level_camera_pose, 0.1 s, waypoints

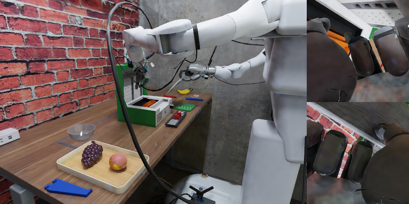R 190 203 1239, -76 64 14, 60 76 -25, 3, tips -13 -150 240, -13 -161 242, -3 -137 150, 18 -140 143, 34 -152 127. L -89 218 1045, -49 82 30, 41 -8 91, 28, tips -45 147 237, -45 184 237, -19 146 142, 0 150 132, 19 159 122. Camera 418, 0 28 96, 100 0 0
R548551560424564514560576475003t500500500i500500500m500500500r500500500l500500500 L478555511451582530541492591028t500500500i500500500m500500500r500500500l500500500

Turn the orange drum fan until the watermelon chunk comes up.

R547551560424563514559577474000 L478555511450581530541492591029
